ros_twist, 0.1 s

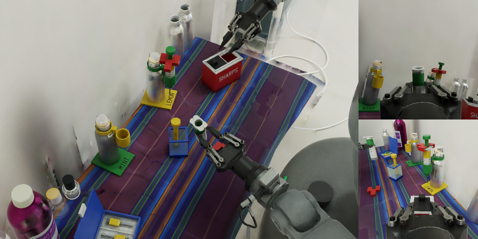R 488 -290 124, 32 80 -51, 92 -39 -2, 31. L 413 40 166, 94 -34 3, -34 -91 23, 25. Camera 141 676 1068, 29 -55 -78, -89 -46 0

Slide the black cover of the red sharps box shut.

right_twist: {linear: {x: 0.010, y: 0.019, z: 0.003}, angular: {x: -0.38, y: -0.02, z: -0.23}}
right_gripper: {position: 0.032}
left_twist: {linear: {x: 0.000, y: 0.000, z: 0.000}, angular: {x: 0.00, y: 0.00, z: 0.00}}
left_gripper: {position: 0.000}
